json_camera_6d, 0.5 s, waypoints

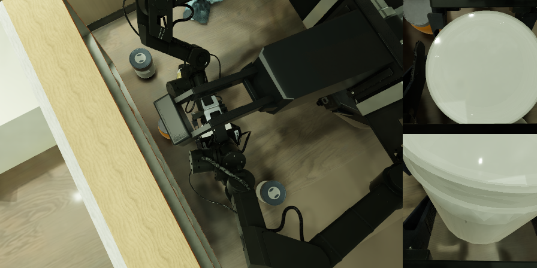R 43 -5 829, 30 93 21, -95 32 -5, 86. L 40 -7 775, -18 -37 91, 94 -33 6, 99. Camera 1055, 0 -18 -98
{"right": {"position": [0.043, -0.005, 0.829], "rotation": [0.119, 0.184, -0.976, -0.946, 0.321, -0.054], "gripper": 0.086}, "left": {"position": [0.040, -0.007, 0.775], "rotation": [-0.276, -0.870, -0.409, 0.944, -0.325, 0.055], "gripper": 0.099}}

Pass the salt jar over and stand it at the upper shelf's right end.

{"right": {"position": [-0.034, -0.101, 0.784], "rotation": [0.056, 0.140, -0.989, -0.993, 0.108, -0.041], "gripper": 0.069}, "left": {"position": [0.101, 0.119, 0.786], "rotation": [-0.384, -0.835, -0.393, 0.899, -0.435, 0.047], "gripper": 0.101}}
